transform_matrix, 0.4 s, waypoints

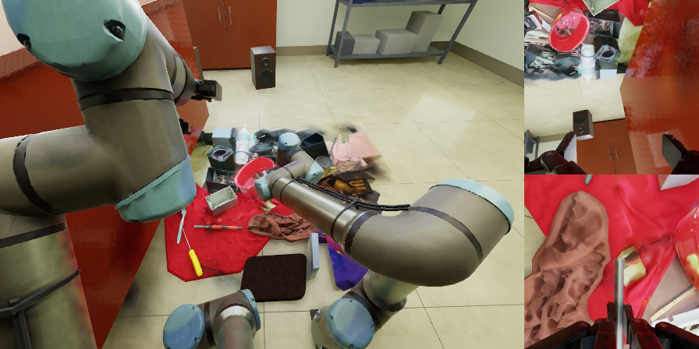R 497 -82 138, 5 6 -100, 96 28 6, 11. L 348 152 689, 82 11 -56, -3 99 15, 88. Camera -80 -2 889, 68 0 -73, -2 -100 -2
right matrix: -0.279 0.959 0.050 0.497 0.959 0.276 0.061 -0.082 0.044 0.065 -0.997 0.138; gripper: 0.011
left matrix: -0.569 -0.035 0.821 0.348 0.102 0.988 0.113 0.152 -0.816 0.148 -0.559 0.689; gripper: 0.088

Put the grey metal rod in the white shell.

right matrix: -0.409 0.911 0.045 0.510 0.911 0.411 -0.032 0.079 -0.048 0.028 -0.998 0.144; gripper: 0.000
left matrix: -0.569 -0.036 0.822 0.348 0.102 0.988 0.113 0.152 -0.816 0.148 -0.559 0.689
